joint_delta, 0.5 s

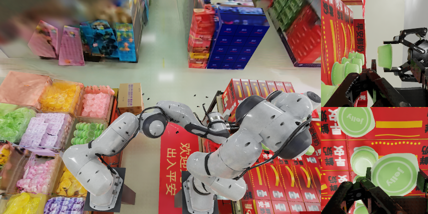R joints -31 11 -23 -127 5 137 31, 321 -711 332, -1 0 -100, 100 -1 -1, 68. L joints -38 78 -52 -60 -132 155 -84, 330 -603 334, 14 -99 0, 0 0 100, 59. Camera -142 -35 1321, 51 1 -86, 4 -100 1

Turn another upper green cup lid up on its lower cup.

R378687497767583401353481 L529488497452477483529499
